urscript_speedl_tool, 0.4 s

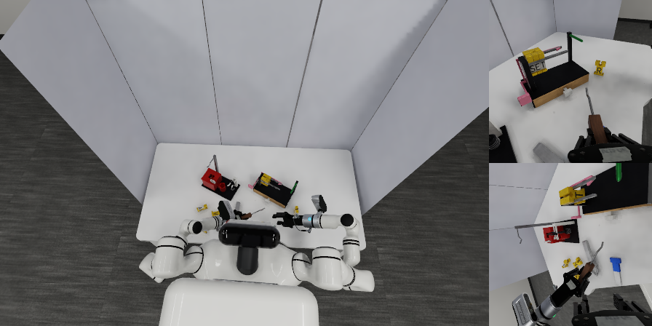R 155 1251 392, -79 57 21, 48 80 -37, 46. L 0 1360 439, 67 66 34, 46 0 -89, 20. Camera 1458, 0 88 48, 100 0 0

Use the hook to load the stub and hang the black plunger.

speedl(in_tool([0.000, 0.000, 0.000, 0.00, 0.00, 0.00]), a=5) # right
rq_move(65) # right
speedl(in_tool([0.050, 0.188, 0.185, -0.40, 0.06, 0.34]), a=5) # left
rq_move(218) # left
